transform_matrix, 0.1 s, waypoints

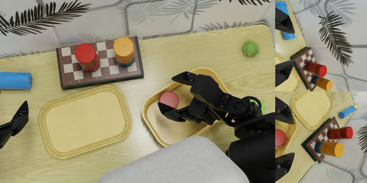R 338 -82 119, 46 58 -67, 78 -63 0, 70. L 364 297 197, 71 -39 -58, -48 -88 0, 65. Camera 147 24 1119, 20 -3 -98, -16 -99 0
right matrix: 0.421 0.780 0.463 0.338 0.526 -0.625 0.577 -0.082 0.739 0.001 -0.673 0.119; gripper: 0.070
left matrix: 0.513 -0.477 0.713 0.364 -0.280 -0.879 -0.387 0.297 0.812 -0.001 -0.584 0.197; gripper: 0.065

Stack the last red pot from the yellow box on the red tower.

right matrix: 0.422 0.777 0.467 0.334 0.529 -0.630 0.569 -0.086 0.736 0.007 -0.677 0.114; gripper: 0.071
left matrix: 0.520 -0.479 0.708 0.364 -0.280 -0.878 -0.388 0.297 0.807 0.004 -0.590 0.196; gripper: 0.067
